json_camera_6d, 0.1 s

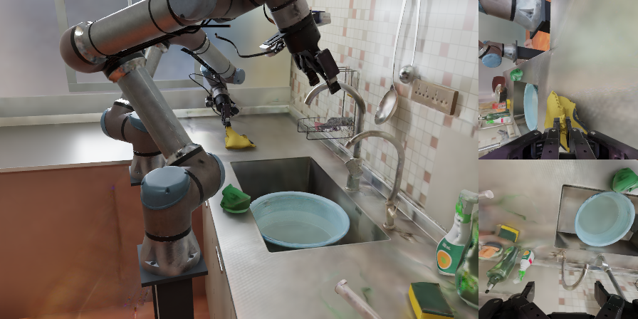R 200 -165 900, 49 74 46, -30 -35 88, 88. L -53 -160 1840, 19 81 -56, -13 59 80, 10. Camera 621, 0 -92 -38
{"right": {"position": [0.200, -0.165, 0.900], "rotation": [-0.818, 0.572, -0.052, -0.303, -0.353, 0.885], "gripper": 0.088}, "left": {"position": [-0.053, -0.160, 1.840], "rotation": [-0.974, 0.082, -0.212, -0.125, 0.586, 0.801], "gripper": 0.010}}

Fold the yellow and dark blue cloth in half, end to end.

{"right": {"position": [0.200, -0.165, 0.900], "rotation": [-0.818, 0.572, -0.052, -0.303, -0.353, 0.885], "gripper": 0.088}, "left": {"position": [-0.053, -0.160, 1.840], "rotation": [-0.974, 0.082, -0.212, -0.125, 0.585, 0.801], "gripper": 0.039}}
